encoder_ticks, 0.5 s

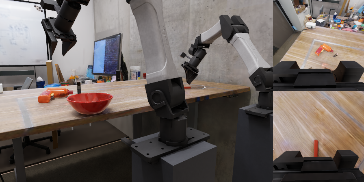R joints -20 134 115 -58 -31 -68, 480 -375 42, 37 41 -84, 77 -64 3, 40. L joints 15 106 101 -35 0 0, 484 375 211, 74 19 -65, 26 -97 0, 45. Camera -309 571 202, 80 -57 -18, -58 -82 0
1815,3567,3353,1393,1698,1278,40,2214,3256,3199,1645,2047,2045,45

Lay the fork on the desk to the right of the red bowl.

1834,3580,3315,1431,1711,1298,42,2214,3256,3199,1645,2047,2045,46
